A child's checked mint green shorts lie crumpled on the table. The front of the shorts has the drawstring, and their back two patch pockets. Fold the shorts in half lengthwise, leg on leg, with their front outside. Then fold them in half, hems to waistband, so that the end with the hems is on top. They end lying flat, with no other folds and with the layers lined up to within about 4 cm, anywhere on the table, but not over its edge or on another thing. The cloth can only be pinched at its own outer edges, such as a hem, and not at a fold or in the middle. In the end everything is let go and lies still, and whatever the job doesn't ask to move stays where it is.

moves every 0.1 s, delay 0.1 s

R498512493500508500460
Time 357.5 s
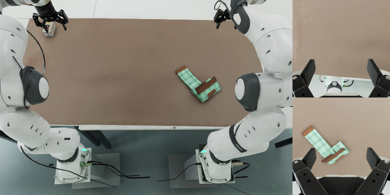C566 R600706437499600494600500496088e596646322 L385706436504599489599498514088e390647325

R496524485501515499460
R494535479502522499460
R492540472503524499468
R491539466503525499483
R491537463504525499493
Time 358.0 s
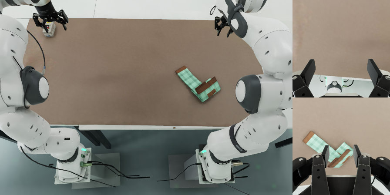C566 R599718434499600493596499472039e596645319 L385706436504599489599498514088e390647325

R491536463504526499500
R492536464504526499500
R492536464504526499500
R492537465504526499500
R493534467504524499500
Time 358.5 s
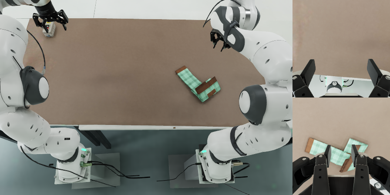C566 R595735423499600495580498440039e596643309 L385706436504599489599498514088e390647325

R494529470504521499500
R495523475504518499500
R497513481504513499500
R498509484504511499500
R499507487504510499500
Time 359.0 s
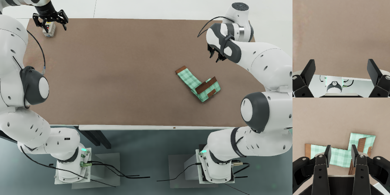C566 R593743417499600496567498426039e596643305 L385706436504599489599498514088e390647325

R500507488504509499500
R500506488504508499500
R501505489504507499500
R501504489504507499500
R501504489504507499500
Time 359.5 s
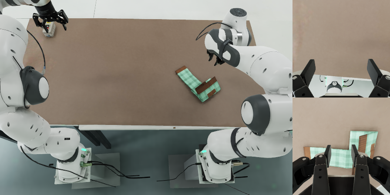C566 R593747415499600497560498420039e596643303 L385706436504599489599498514088e390647325

R500503490503506499500
R501501491503505499500
R501498493503503499500
R502496495503502499500
R502496495504502499500
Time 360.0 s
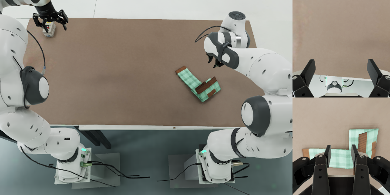C566 R592749413499600497557498418039e596643301 L385706436504599489599498514088e390647325

R502495496504502499500
R502496495503501499500
R502496495
R502497496
R501498498
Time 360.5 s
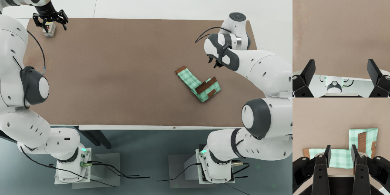C566 R592748412500600499556500417039e596643300 L385706436504599489599498514088e390647325

hold
hold
R501501502
R501501502
R501501502
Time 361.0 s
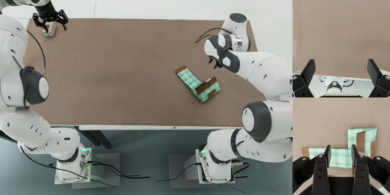C566 R593748411500600500556500417039e596643298 L385706436504599489599498514088e390647325

R500501502
R500501502
R500501502
R500501502
R501509491
R502516479
R503524470
R504527464
R503518470
R503516476
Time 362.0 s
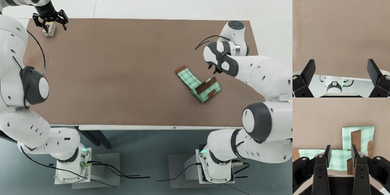C566 R593757404500600498556498417039e596643297 L385706436504599489599498514088e390647325

R502515482
R502516486
R501513489
R501511492
R501510495
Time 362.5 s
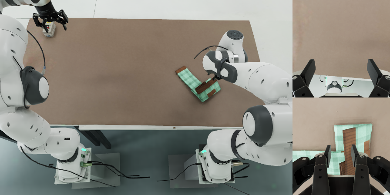C566 R593763400500600499556499417039e596643295 L385706436504599489599498514088e390647325

R501509497
R501508498
R501508498
R501509499
R501511500
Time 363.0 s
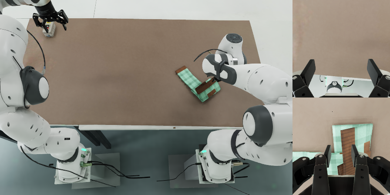C566 R593766399500600500556500417039e596643295 L385706436504599489599498514088e390647325

R501512500
R501510500
R501507500
R501504501
R501503501
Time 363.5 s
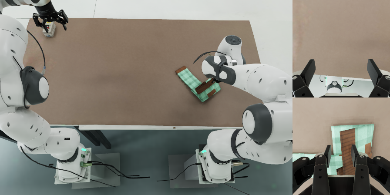C566 R593768399500600500556499417039e596643296 L385706436504599489599498514088e390647325

R501502501500500500461
R500502500500500500461
R500501500500500500462
R500500500500500500478
R500500500500500500486
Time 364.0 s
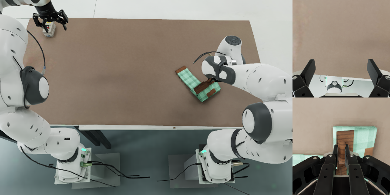C566 R593769399500600500556499417014e596643297 L385706436504599489599498514088e390647325

R500500500500500500486
R500499500500500500486
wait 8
R500489500 L515499496498496497478
R500478500 L530498492496491495478
R500467500 L544497489494487493479
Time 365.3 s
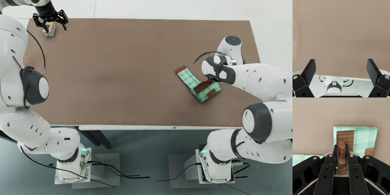C566 R593767400500600500556500417014e596643295 L388706435506599487598496518069e391647325

R500459498 L552496487493485492495
R500455497 L554494487493485491500
R500454496501501500490 L553493487493485491500
R499452495501501499490 L552492486493484491500
R499451495501501498490 L552492486492484491500
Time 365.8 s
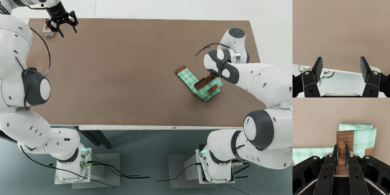C566 R594755401500600501556500417014e596643290 L405706431518597482594489534067e392647325

R498449494501502498490 L552492485492484491500
R498447495501503497490 L552492484492484491500
R497446495501503496490 L552493483492484491500
R497445495502503496490 L552494481492484491500
R497445496502503496490 L551494480492484491500
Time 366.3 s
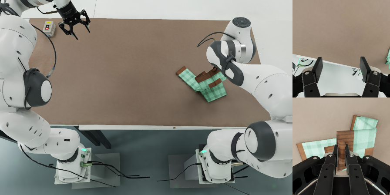C566 R593737401504600503554500416014e595644282 L423704428532592477584484552067e393647325

R497445496502503496490 L551494479493484491500
R497445495502503496490 L551493479493484491500
R497446496502503495490 L551493479494483491500
R497446496502503495490 L551493479494483491500
R496446496502503495490 L551494479494483491500
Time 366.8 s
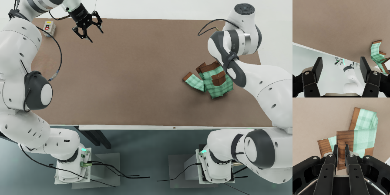C566 R592717402510599507551501414014e594645278 L444703422547584475570482569067e394646321

R495446496502504494490 L551494479494482491500
R495446496503504493490 L551494479494482491500
R495446497503504493490 L550494479494482492500
R494446497503503493490 L549494478494483492500
R494446497503503492490 L549494478494483491500
